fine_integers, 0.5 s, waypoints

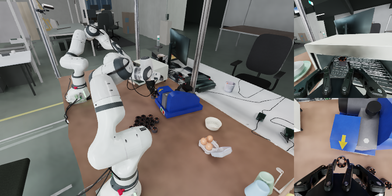R 500 5 145, 26 3 -96, 2 -100 -2, 43. L 682 583 121, 89 37 -26, 37 -93 -3, 56. Camera -126 -927 853, 43 71 -55, 86 -52 0
49997,477,14514,-30891,-189,-4163,4339,68178,58267,12055,-22763,-4190,-17289,5601

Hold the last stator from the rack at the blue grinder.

51556,720,14355,-31125,170,-4588,301,68844,58035,10274,-23282,-4309,-17158,5590
